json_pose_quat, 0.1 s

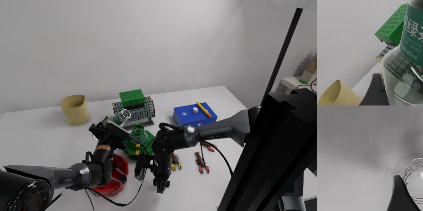R 192 30 35, 0 2 -100, 94 -34 0, 40. L 367 177 195, 98 -19 -9, -20 -71 -68, 60. Camera -143 116 650, 78 -18 -60, -22 -98 0
{"right": {"position": [0.192, 0.030, 0.035], "rotation": [0.006, -0.817, -0.576, -0.005], "gripper": 0.040}, "left": {"position": [0.367, 0.177, 0.195], "rotation": [0.185, -0.658, 0.337, -0.648], "gripper": 0.060}}

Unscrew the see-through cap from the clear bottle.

{"right": {"position": [0.192, 0.028, 0.018], "rotation": [-0.001, -0.822, -0.570, 0.001], "gripper": 0.000}, "left": {"gripper": 0.019}}
